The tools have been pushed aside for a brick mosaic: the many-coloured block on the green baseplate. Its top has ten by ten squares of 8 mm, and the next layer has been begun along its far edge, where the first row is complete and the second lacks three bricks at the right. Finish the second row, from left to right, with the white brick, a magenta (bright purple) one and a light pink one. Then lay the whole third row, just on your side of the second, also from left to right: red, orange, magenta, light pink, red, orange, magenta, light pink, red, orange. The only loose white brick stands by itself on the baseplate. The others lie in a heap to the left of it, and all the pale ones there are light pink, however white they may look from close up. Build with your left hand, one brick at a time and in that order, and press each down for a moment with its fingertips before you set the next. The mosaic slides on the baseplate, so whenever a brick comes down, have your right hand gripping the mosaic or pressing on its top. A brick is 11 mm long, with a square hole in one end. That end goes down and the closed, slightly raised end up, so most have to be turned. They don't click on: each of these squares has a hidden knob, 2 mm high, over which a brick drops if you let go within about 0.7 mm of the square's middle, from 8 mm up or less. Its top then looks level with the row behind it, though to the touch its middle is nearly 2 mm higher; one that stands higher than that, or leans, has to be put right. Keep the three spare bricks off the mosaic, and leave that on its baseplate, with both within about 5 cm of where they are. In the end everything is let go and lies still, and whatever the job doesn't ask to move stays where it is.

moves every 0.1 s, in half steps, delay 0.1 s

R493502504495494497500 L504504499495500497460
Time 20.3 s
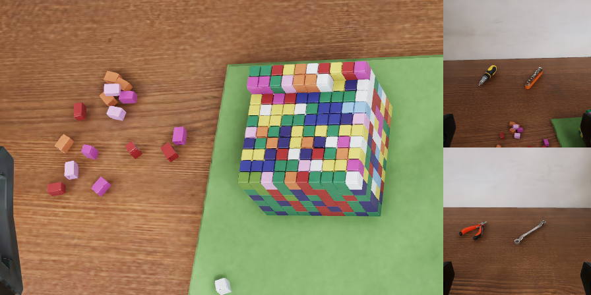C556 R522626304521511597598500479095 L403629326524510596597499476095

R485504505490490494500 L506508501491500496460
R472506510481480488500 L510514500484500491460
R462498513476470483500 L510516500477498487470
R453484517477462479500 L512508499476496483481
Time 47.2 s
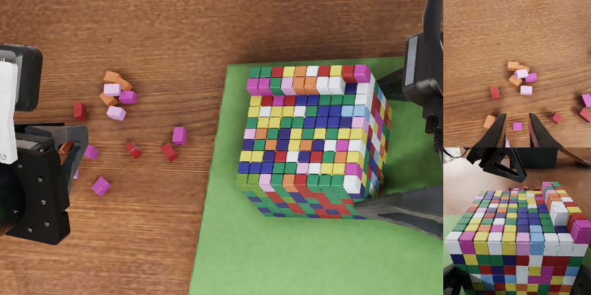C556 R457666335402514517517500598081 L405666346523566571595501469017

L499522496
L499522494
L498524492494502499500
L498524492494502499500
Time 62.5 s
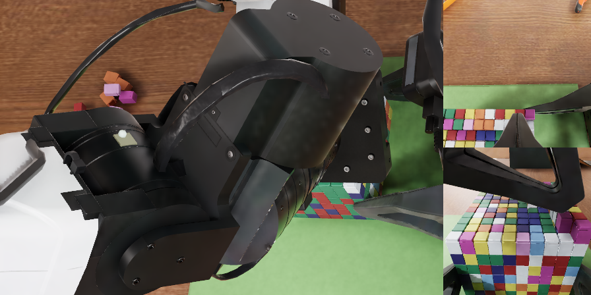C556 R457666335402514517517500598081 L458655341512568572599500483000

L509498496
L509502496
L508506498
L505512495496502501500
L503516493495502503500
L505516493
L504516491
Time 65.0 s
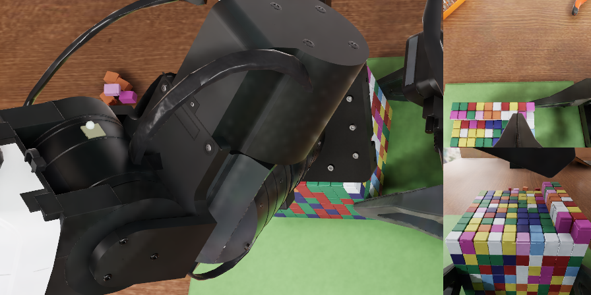C556 R457666335402514517517500598081 L457649339511570571598502483000

L514466507510498490500
L512478508508498490500
L510486508508498492500
L506494507507498494500
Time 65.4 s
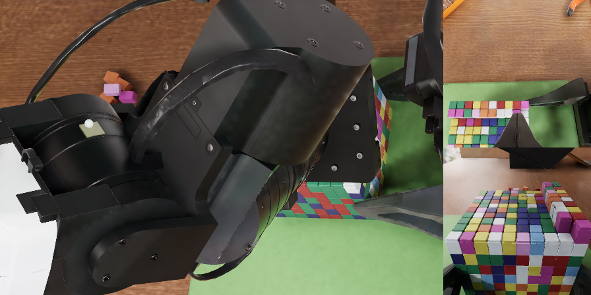C556 R457666335402514517517500598081 L459648339513569571598500482000

L501500504
L497504503504498499500
L495506503502496502500
L495508503
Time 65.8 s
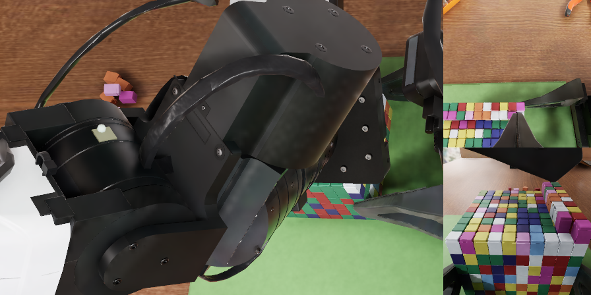C556 R457666335402514517517500598081 L459651339513569571598500482000

L497506503
L497498505
L495492505
L495490505506498499500
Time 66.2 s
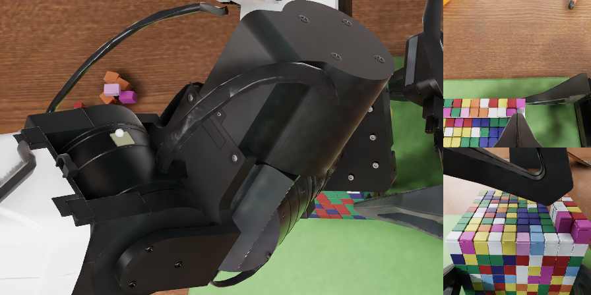C556 R457666335402514517517500598081 L459653339512570570598500482000

L495488505506498499500
L495488505506498499500
L495488505506498499500
L495488505
L495488505
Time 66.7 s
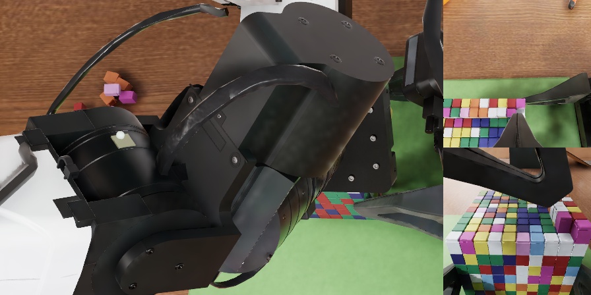C556 R457666335402514517517500598081 L459653339512570571598500483000

L497488505
L498488502
L498488502
L500490502
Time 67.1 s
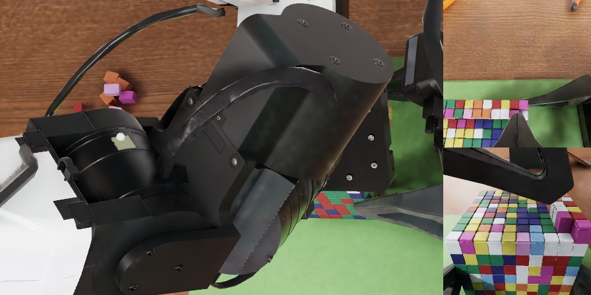C556 R457666335402514517517500598081 L459653339512569572599501483000

L500492500
L500496500
hold
hold
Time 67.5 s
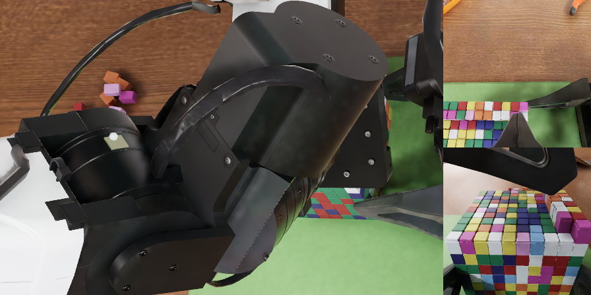C556 R457666335402514517517500598081 L459651339512568572599500484000

hold
L499504504
L498508509
L496512511
L498516509
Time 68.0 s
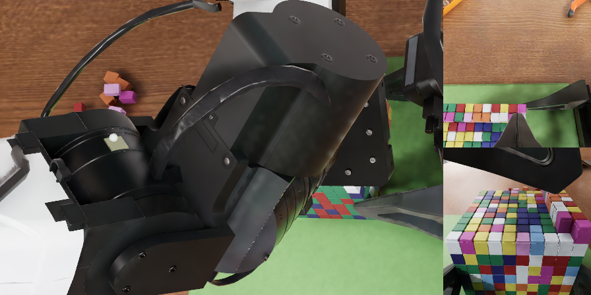C556 R457666335402514517517500598081 L460651340513567573599499483000

L494522510
L494524510
L494528508495498503500
L495528505493498504500
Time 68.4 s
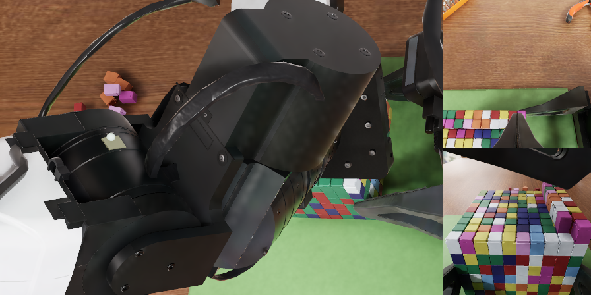C556 R457666335402514517517500598081 L460651341514566574599498483000

L495530503493500504500
L497528505493500504500
L497526503493500504500
L498526502493500504500
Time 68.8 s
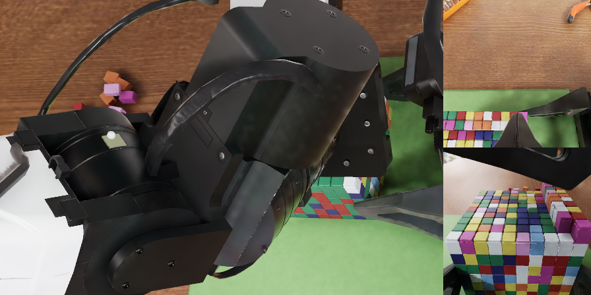C556 R457666335402514517517500598081 L459651341513566574599499483000

L498526502495500503500
L498520502
L500510502
hold
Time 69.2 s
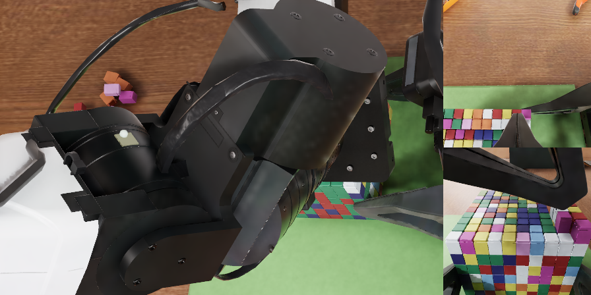C556 R457666335402514517517500598081 L459654341512568572599500483000

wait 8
L500500498
hold
L500504498
L500510498
L497514495497500503500
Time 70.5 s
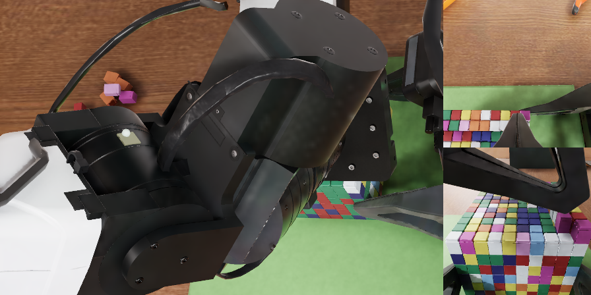C556 R457666335402514517517500598081 L459654342513568572599499483000

L492518492495502505500
L492514494
L494512491
L494512491
L494512493
L494512493
L494512493
L494512493
L494512493
L494510493
L494510493
L494510493
L501464496503500493500
L508418498509500486500
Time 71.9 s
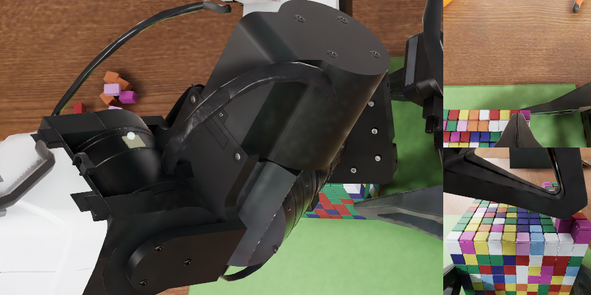C556 R457666335402514517517500598081 L459655341513568572599500483000

L506404499511500485500
L513396505513498483500
L492418510503496487500
L475434518494494491500
